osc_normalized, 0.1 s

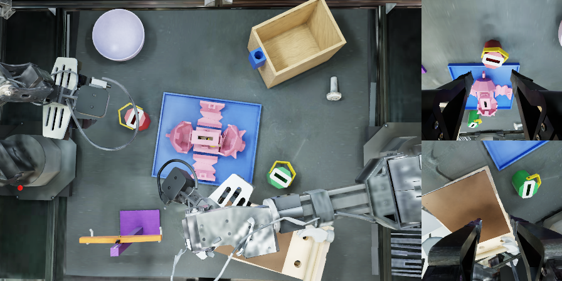R -95 -36 212, -1 -23 -97, 81 -57 13, 33. L 113 264 182, -4 -26 -96, 99 -14 0, 46. Camera 0 -8 853, 7 3 -100, 1 -100 -3

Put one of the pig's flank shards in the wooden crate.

[0.033, 0.057, -0.033, 0.006, 0.021, 0.099, -0.12, 0.000, 0.000, 0.000, 0.000, 0.000, 0.000, -0.51]
